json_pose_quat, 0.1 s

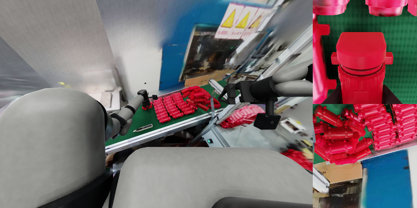R 320 -238 429, 55 4 -83, -3 100 2, 89. L 615 144 66, 13 -11 -99, -95 -28 -9, 29. Base. Camera 64 58 661, 70 0 -71, 0 -100 0
{"right": {"position": [0.320, -0.238, 0.429], "rotation": [0.288, -0.013, 0.957, 0.015], "gripper": 0.089}, "left": {"position": [0.615, 0.144, 0.066], "rotation": [0.007, 0.797, -0.598, 0.085], "gripper": 0.029}, "base": [0.000, 0.000, 0.000]}

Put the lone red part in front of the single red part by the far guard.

{"left": {"position": [0.616, 0.143, 0.054], "rotation": [0.008, 0.797, -0.598, 0.084], "gripper": 0.022}}
